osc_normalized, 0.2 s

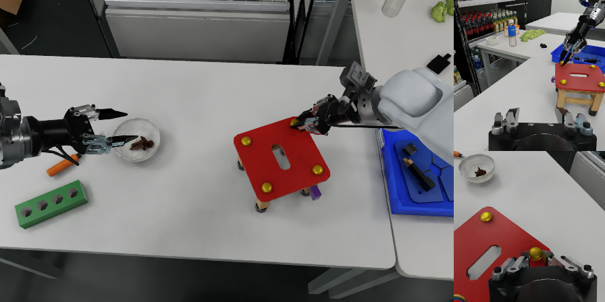R 632 -114 148, 25 53 -81, 91 -42 0, 22. L 543 246 240, 46 -73 -50, -85 -53 -1, 59. Camera 167 14 896, 45 3 -89, 7 -100 0

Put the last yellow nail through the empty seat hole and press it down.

[-0.018, -0.017, -0.057, -0.020, 0.016, 0.002, 1.00, 0.000, 0.000, 0.000, 0.000, 0.000, 0.000, -0.35]
